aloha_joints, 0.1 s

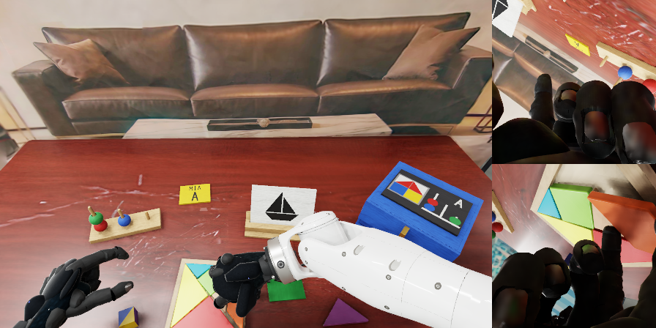R joints -41 -65 7 -65 -102 -31 -48, 392 14 25, 2 0 -100, -5 -100 0, 31, tips -56 -134 167, -28 -170 163, -30 -151 102, -14 -149 95, -3 -130 70. L joints 122 -81 -103 -109 41 -17 -2, 388 217 130, 40 -87 -30, 90 43 -3, 49, tips -38 126 204, -19 177 195, -1 133 118, 2 131 100, 14 126 83. Camera 165 -9 616, 73 1 -68, 1 -100 0
[2.123, -1.406, -1.803, -1.905, 0.714, -0.295, -0.036, 0.52, -0.038, 0.126, 0.204, -0.019, 0.177, 0.195, -0.001, 0.133, 0.118, 0.002, 0.131, 0.100, 0.014, 0.126, 0.083, -0.709, -1.130, 0.114, -1.132, -1.775, -0.542, -0.837, 0.33, -0.056, -0.134, 0.167, -0.028, -0.170, 0.163, -0.030, -0.151, 0.102, -0.014, -0.149, 0.095, -0.003, -0.130, 0.070]

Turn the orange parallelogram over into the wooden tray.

[2.123, -1.406, -1.803, -1.905, 0.714, -0.295, -0.036, 0.55, -0.038, 0.126, 0.204, -0.019, 0.177, 0.195, -0.001, 0.133, 0.118, 0.002, 0.131, 0.100, 0.014, 0.126, 0.084, -0.715, -1.136, 0.111, -1.121, -1.779, -0.535, -0.842, 0.12, -0.056, -0.134, 0.167, -0.028, -0.171, 0.163, -0.030, -0.151, 0.102, -0.014, -0.149, 0.095, -0.003, -0.130, 0.070]
